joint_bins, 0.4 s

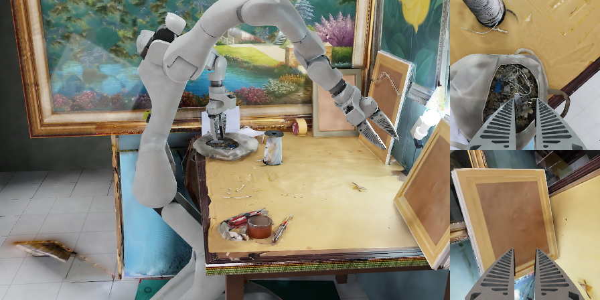R joints 76 -35 -158 -117 -92 35 16, 525 -271 304, 71 -10 -70, -64 32 -69, 41. L joints 160 63 -75 -148 -17 74 -56, 51 443 102, 4 3 -100, -72 -69 -5, 39. Base. Camera -171 -1703 823, 11 93 -34, 99 -12 0

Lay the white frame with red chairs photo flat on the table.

125 116 119 150 67 110 95 90 128 128 128 128 128 128 128 84 128 128 128
